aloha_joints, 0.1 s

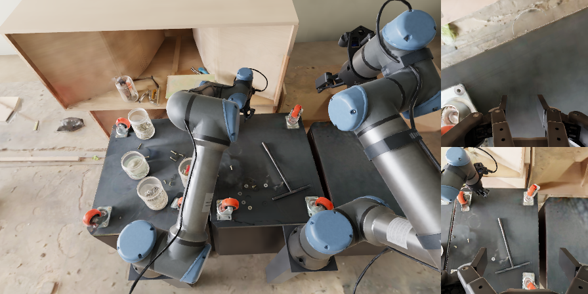R joints -71 -54 -112 -77 83 15, 373 -332 556, 46 2 -89, 2 -100 -1, 88. L joints -109 -148 -66 -56 90 2, 698 -101 55, 0 0 -100, -37 -93 -1, 40. Camera -184 28 1089, 56 0 -83, -4 -100 -2
[-1.898, -2.578, -1.147, -0.983, 1.578, 0.028, 0.45, -1.244, -0.944, -1.958, -1.347, 1.445, 0.256, 1.00]

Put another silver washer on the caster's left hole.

[-1.982, -2.509, -1.315, -0.885, 1.577, -0.054, 0.45, -1.244, -0.944, -1.958, -1.347, 1.445, 0.256, 1.00]
